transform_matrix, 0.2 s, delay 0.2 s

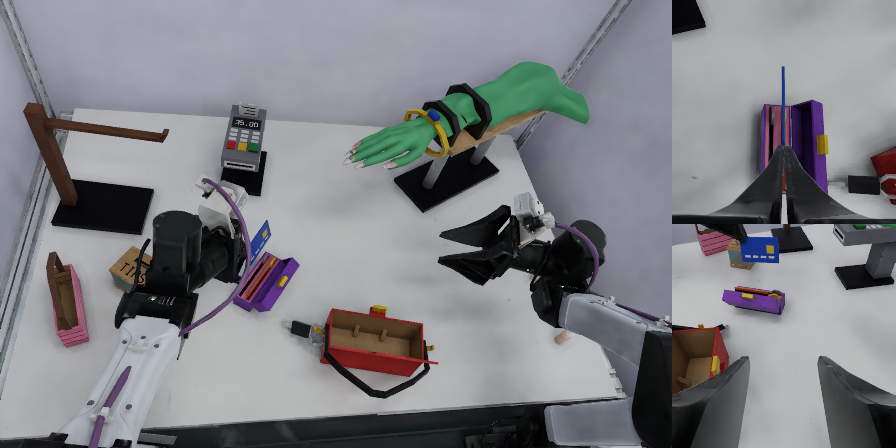R 300 -167 205, 31 95 3, 95 -31 -1, 50. L 326 173 160, 75 -57 -34, -53 -82 21, 2. Camera -118 200 859, 56 -21 -80, -11 -98 18
right matrix: 0.004 0.952 0.307 0.300 -0.032 -0.307 0.951 -0.167 0.999 -0.013 0.029 0.205; gripper: 0.050
left matrix: 0.401 -0.525 0.751 0.326 -0.020 -0.824 -0.566 0.173 0.916 0.212 -0.341 0.160; gripper: 0.002

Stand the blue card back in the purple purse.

right matrix: 0.006 0.952 0.307 0.300 -0.032 -0.307 0.951 -0.167 0.999 -0.016 0.028 0.205
left matrix: 0.389 -0.535 0.750 0.306 -0.237 -0.845 -0.480 0.174 0.890 0.010 -0.456 0.126; gripper: 0.000
